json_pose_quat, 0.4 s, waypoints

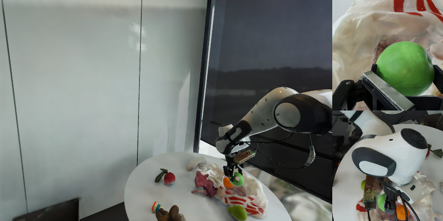R 572 -163 132, -17 -26 -95, -11 96 -25, 80. Camera 2 529 639, 94 -32 -14, -32 -95 7
{"arm": {"position": [0.572, -0.163, 0.132], "rotation": [0.092, 0.042, -0.986, 0.130], "gripper": 0.080}}

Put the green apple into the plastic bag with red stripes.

{"arm": {"position": [0.580, -0.165, 0.086], "rotation": [0.079, 0.039, -0.987, 0.131], "gripper": 0.040}}
